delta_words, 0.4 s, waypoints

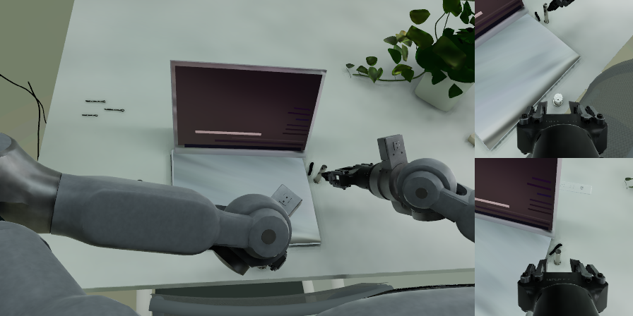R 348 770 568, -22 77 60, 94 -1 35, 43. L 174 761 348, 27 91 31, 76 0 -65, 44. Camera 847, 12 79 60, 99 -15 0

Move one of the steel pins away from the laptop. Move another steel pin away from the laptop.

R left 9 down 35 away 27 tipnear 1 close 2 L right 11 down 43 away 11 ccw 1 close 4
